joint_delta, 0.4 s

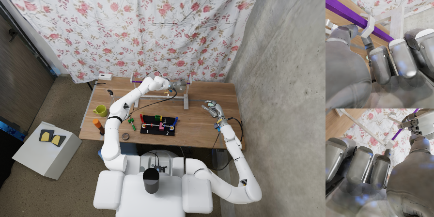R joints -113 -58 44 -126 49 -4 1, 488 -317 348, 42 86 -28, -82 49 30, 42, tips -65 -135 237, -61 -187 238, -29 -143 139, -8 -144 135, 11 -149 126. L joints -23 15 70 -68 103 -44 15, 687 -139 311, 86 -5 -51, -4 -100 3, 7, tips -58 158 216, -59 175 218, -33 154 124, -12 156 120, 8 162 113. Camera -193 -43 1420, 51 2 -86, 5 -100 0

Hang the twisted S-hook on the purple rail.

R500500500500500500500502t500500500i500501500r500500500 L501501500501500500499493t500500500i500499500
